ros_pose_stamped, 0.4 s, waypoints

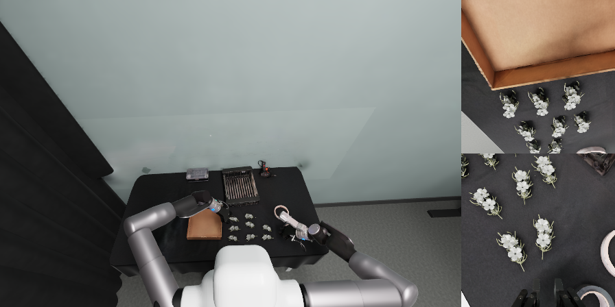R 350 -263 90, 37 49 -79, 79 -61 0, 16. L 411 22 140, -11 -49 -87, 98 -22 0, 30. Camera -63 29 1277, 65 -1 -76, -3 -100 -1
right_pose: {position: {x: 0.3500, y: -0.2628, z: 0.0903}, orientation: {x: -0.849, y: -0.417, z: -0.290, w: 0.144}}
right_gripper: {position: 0.0156}
left_pose: {position: {x: 0.4108, y: 0.0225, z: 0.1399}, orientation: {x: 0.755, y: 0.603, z: -0.201, w: 0.163}}
left_gripper: {position: 0.0295}

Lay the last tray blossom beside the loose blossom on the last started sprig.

right_pose: {position: {x: 0.3499, y: -0.2630, z: 0.0900}, orientation: {x: -0.847, y: -0.420, z: -0.290, w: 0.145}}
right_gripper: {position: 0.0161}
left_pose: {position: {x: 0.4105, y: 0.0352, z: 0.1438}, orientation: {x: 0.755, y: 0.604, z: -0.198, w: 0.161}}
left_gripper: {position: 0.0297}
